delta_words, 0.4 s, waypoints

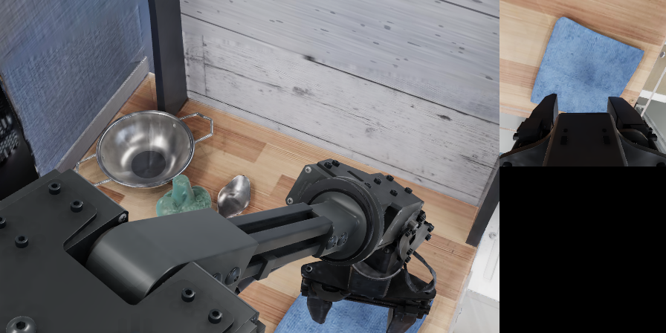R 88 574 275, -1 100 1, 98 1 -19, 50. Camera 626, 0 81 59, 100 0 0

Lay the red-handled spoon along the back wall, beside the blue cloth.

R left 127 up 13 away 58 tipnear 1 cw 16
